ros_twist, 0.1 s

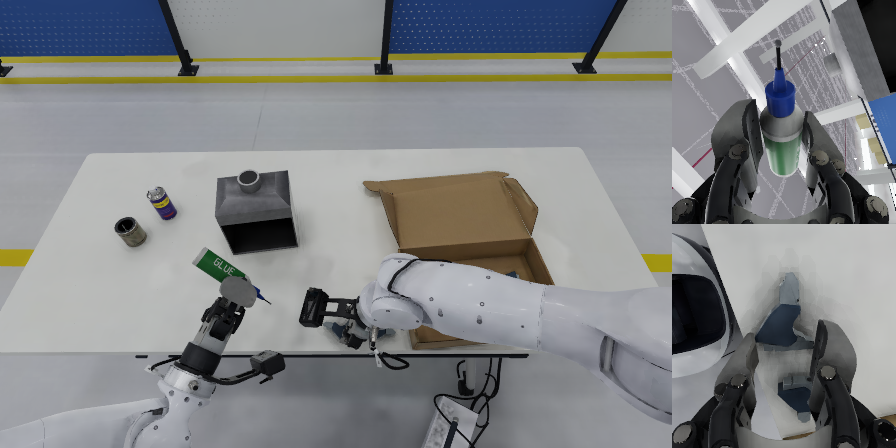R 413 19 19, 7 34 -94, 98 -20 0, 46. L 423 201 212, 92 -36 15, 32 48 -81, 34. Camera 145 25 774, 58 2 -81, 1 -100 -2

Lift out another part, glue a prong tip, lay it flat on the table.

right_twist: {linear: {x: -0.003, y: -0.006, z: -0.008}, angular: {x: 0.00, y: 0.00, z: 0.00}}
right_gripper: {position: 0.002}
left_twist: {linear: {x: 0.000, y: -0.007, z: 0.002}, angular: {x: 0.00, y: 0.00, z: 0.00}}
left_gripper: {position: 0.000}
